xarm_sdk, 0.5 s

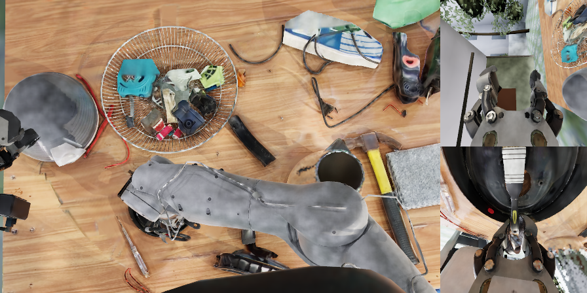R 330 67 44, -9 -11 -99, 75 -66 0, 16. L 474 300 347, 59 -81 0, 0 0 -100, 65. Camera 190 1 1056, 28 -4 -96, -14 -99 0
right.set_servo_cartesian([329.8, 66.6, 43.6, 180.0, 8.2, 48.6])
right.set_gripper_position(116)
left.set_servo_cartesian([474.3, 299.6, 347.1, -90.0, 0.2, -143.7])
left.set_gripper_position(456)

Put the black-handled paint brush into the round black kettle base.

right.set_servo_cartesian([329.5, 67.0, 45.4, 180.3, 7.9, 48.7])
right.set_gripper_position(266)
left.set_servo_cartesian([474.3, 299.6, 346.8, -90.0, 0.2, -143.7])
left.set_gripper_position(462)
